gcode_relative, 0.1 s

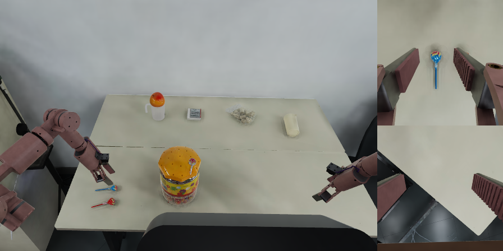R 405 -394 211, 29 14 -95, 67 -73 10, 81. L 522 333 92, 3 -34 -94, -100 -10 0, 46. Camera -80 49 935, 73 -1 -68, 1 -100 2

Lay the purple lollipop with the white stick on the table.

T1 G91 G1 X12.3 Y49.5 Z4.0 A5.0 B-1.7 C4.4 S81.2
T2 G91 G1 X0.0 Y0.0 Z0.0 A0.0 B0.0 C0.0 S47.4
